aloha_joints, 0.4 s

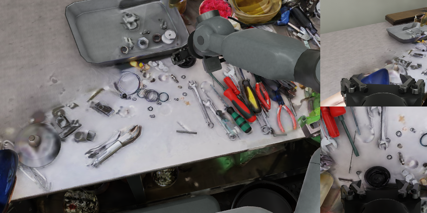R joints -136 -57 73 77 -37 33 -27, 642 -197 42, 33 6 -94, -16 99 1, 83. L joints 134 -49 -113 -122 -52 33 48, 303 456 253, 77 -30 -56, -38 -93 -2, 89. Camera 91 14 1166, 34 -7 -94, -22 -98 0
[2.333, -0.849, -1.965, -2.134, -0.906, 0.582, 0.844, 1.00, -2.367, -1.001, 1.278, 1.351, -0.639, 0.579, -0.464, 0.93]

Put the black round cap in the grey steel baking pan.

[2.333, -0.849, -1.965, -2.134, -0.906, 0.582, 0.844, 1.00, -2.372, -1.012, 1.265, 1.339, -0.646, 0.569, -0.448, 0.93]
